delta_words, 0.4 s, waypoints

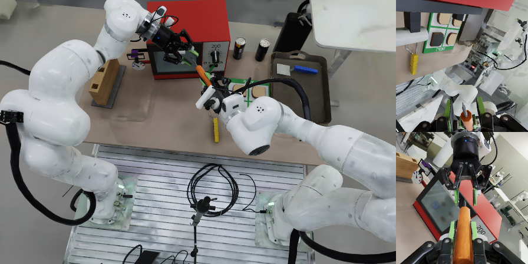R 45 839 567, -44 18 88, 58 -69 43, 24. L -7 851 665, 81 49 -32, 59 -71 40, 36. Camera 1170, 2 92 39, 100 -2 0

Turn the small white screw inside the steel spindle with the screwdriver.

R right 12 down 15 away 5 cw 5 tipleft 7 close 24 L left 37 up 23 away 14 tipaway 0 close 1
